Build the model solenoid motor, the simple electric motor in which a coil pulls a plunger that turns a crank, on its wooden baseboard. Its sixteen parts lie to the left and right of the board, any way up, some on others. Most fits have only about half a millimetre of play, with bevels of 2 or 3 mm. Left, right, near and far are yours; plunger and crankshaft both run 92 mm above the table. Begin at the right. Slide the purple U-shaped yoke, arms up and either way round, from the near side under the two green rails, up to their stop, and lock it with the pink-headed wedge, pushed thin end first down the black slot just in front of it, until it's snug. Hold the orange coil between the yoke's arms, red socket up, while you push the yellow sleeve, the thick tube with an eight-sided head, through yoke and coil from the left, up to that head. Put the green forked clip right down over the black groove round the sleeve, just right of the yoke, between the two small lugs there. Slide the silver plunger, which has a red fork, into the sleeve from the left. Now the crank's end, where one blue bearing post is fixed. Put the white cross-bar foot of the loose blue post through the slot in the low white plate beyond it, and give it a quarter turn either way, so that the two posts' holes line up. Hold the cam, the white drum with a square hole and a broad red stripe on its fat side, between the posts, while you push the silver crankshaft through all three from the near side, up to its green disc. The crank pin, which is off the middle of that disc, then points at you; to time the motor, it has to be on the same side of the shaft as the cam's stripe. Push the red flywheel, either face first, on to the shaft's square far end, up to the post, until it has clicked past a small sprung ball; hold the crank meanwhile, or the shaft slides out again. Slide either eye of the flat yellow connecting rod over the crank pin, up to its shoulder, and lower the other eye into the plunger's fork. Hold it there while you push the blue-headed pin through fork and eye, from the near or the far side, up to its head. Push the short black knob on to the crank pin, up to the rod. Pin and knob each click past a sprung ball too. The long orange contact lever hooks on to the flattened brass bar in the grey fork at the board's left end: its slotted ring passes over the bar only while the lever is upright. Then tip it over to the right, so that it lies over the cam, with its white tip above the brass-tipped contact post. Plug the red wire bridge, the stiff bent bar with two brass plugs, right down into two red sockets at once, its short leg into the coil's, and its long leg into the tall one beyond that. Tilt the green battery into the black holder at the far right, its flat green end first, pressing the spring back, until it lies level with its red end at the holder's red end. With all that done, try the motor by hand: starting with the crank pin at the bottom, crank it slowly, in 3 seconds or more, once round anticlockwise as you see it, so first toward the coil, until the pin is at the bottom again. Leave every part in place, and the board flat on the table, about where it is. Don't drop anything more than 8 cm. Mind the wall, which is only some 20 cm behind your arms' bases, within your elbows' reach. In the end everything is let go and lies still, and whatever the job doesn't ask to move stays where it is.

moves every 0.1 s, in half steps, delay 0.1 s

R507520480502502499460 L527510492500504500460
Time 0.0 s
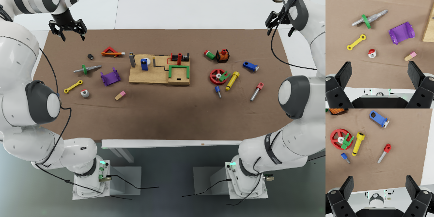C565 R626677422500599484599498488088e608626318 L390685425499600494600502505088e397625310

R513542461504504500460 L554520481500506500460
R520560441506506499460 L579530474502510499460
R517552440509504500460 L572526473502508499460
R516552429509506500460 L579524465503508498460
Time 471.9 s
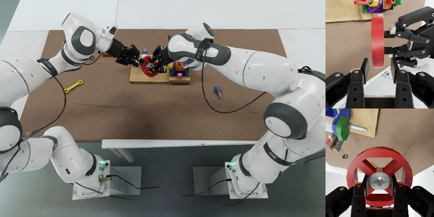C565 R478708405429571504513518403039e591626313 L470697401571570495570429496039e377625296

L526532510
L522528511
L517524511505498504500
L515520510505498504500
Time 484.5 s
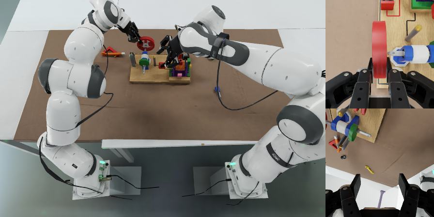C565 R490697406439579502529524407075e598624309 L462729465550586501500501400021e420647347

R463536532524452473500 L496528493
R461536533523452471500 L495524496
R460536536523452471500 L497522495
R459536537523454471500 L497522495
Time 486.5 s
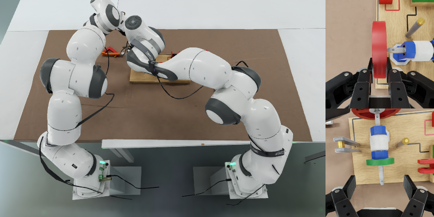C565 R466728429499597524600504491082e556651333 L462733465549587500499501400021e420648348

R506524519502486492500
R504516516502490495500 L500498496
R505516513500492496500 L500498496
R504516511501492497500 L500498496
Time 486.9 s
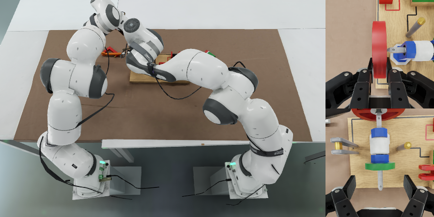C565 R467731431501597526600501495082e555653334 L462733465549587500499501400021e420648348

R504518511501492497500
R507520512499492498500
R508520510499494498500
R509514509499494498500
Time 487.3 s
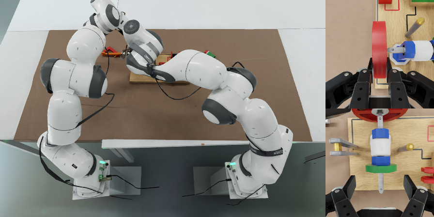C565 R466733432501596527600500496082e554654334 L462733465549587499499500400021e420648348

R508510507499494498500
R509506504498494497500
R509504504498494497500
R509504504498494497500
R509504504498494497500
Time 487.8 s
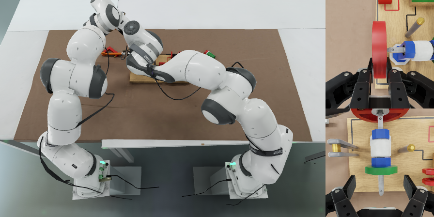C565 R466734432501596527600500496082e554655334 L462733465549587499499500400021e420648348

R509504504
R506504503
R504502500
hold
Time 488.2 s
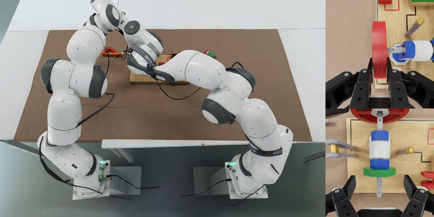C565 R467735433501596527600499498082e554655335 L462733465549587499499500400021e420648348

hold
hold
hold
hold
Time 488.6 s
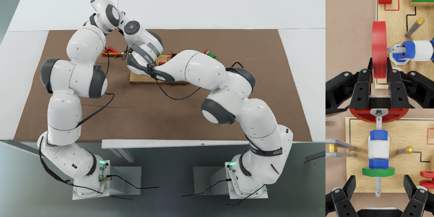C565 R467735433502596526600498498082e554655335 L462733465549587499499500400021e420648348

hold
hold
hold
hold
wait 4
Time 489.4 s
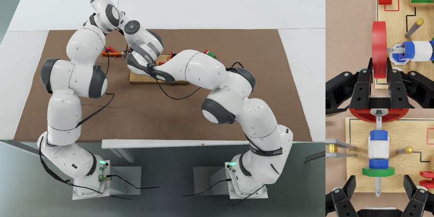C565 R467735433502596526600499498082e554655335 L462733465549587500499500400021e420648348

R499516503
R499528507
R499536510
R497532511
R494528510
R492522511
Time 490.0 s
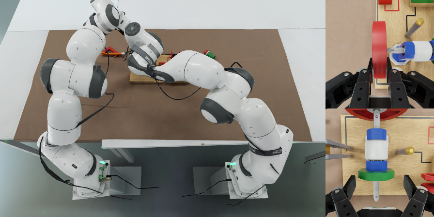C565 R468739433503597525600497498082e553657336 L462733465549587500499500400021e420648348

R491520509
R491520509
R491520509
R491520509
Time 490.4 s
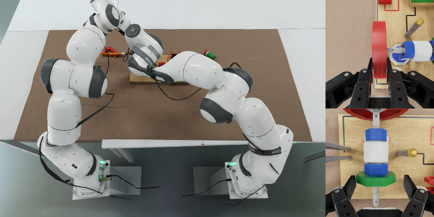C565 R468742434503597525600497498082e553658336 L462733464549587499499500400021e420648348

R490516508
R490510506
R490504503
R490502503
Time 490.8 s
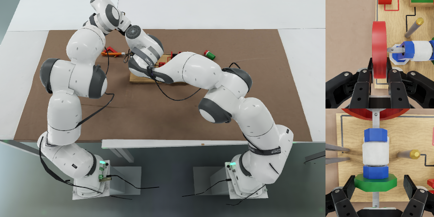C565 R469744435503597525600497498082e552659337 L462733464549587499499500400021e420648348

R490502503
R491502505
R492502502
R497502502
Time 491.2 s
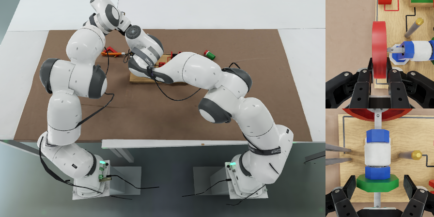C565 R468744435502597526600498498082e552659337 L462733464549587499499500400021e420648348

hold
hold
hold
R502500499500500500460
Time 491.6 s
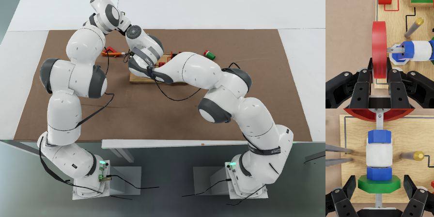C565 R467744435501597526600499498082e552659337 L462733464549587499499500400021e420648348

R502500499500500500460
R502500499500500500460
R502500499500500500460
R502500499500500500460
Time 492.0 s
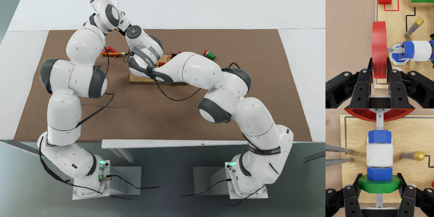C565 R467744435501597526600499498061e552659337 L462733464549587499499500400021e420648348

R502500499500500500460
R502500499500500500460
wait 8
R504504503
R504508507
R505512509
R505512509
R505512509
R505512509
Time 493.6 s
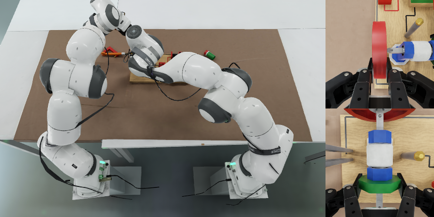C565 R467744435501597526600500498061e552659337 L462733464549587499499500400021e420648348

R503512510
R505512509
R503512510
R505512509
R503512510
R503512510 L501500497
R505512509 L501500493
R505512509 L500500488
R505512509 L501498486
R505512509 L499498487
R505512509 L500498491
R505512509 L501500493
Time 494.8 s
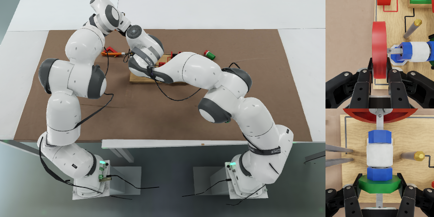C565 R467744435501597526600500498061e552659337 L462733463550587499499500400021e420647347

R505512509 L500500496
R505512509 L500502496
R505512509 L500502496
R503512510
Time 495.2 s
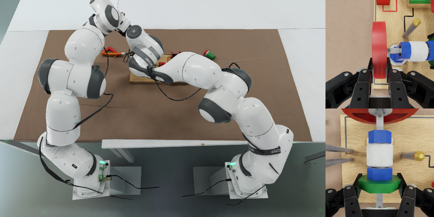C565 R467744435501597526600500498061e552659337 L462733463550587499499500400021e420647347

R505512509
R505512509
R505512509
R505512509 L499498494
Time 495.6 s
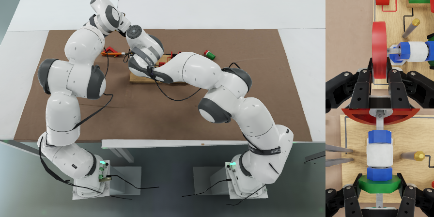C565 R467744435501597526600500498061e552659337 L462733463549587500499500400021e420646346

R505512509 L499498489500502500490
R505512509 L498498485
R505512509 L498498480
R503512510 L500498479
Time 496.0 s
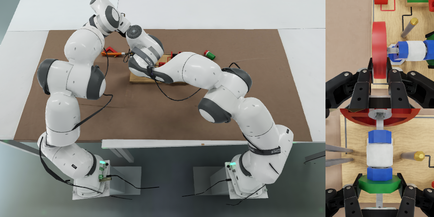C565 R467744435501597526600500498061e552659337 L462733461549587499498500400021e420646345

R505512509 L500496479
R506512510 L500498475
R506512510 L499498473
R506512510 L501498472
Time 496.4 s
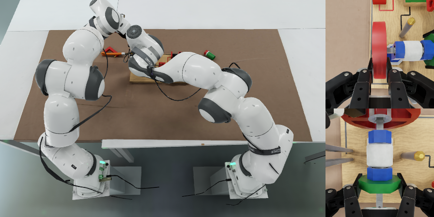C565 R467744435501597526600500498061e552659337 L462733460549587500499501400021e420644344

R506512510 L500498475
R504512511 L499498478
R506512510 L500498479
R506512510 L500498479
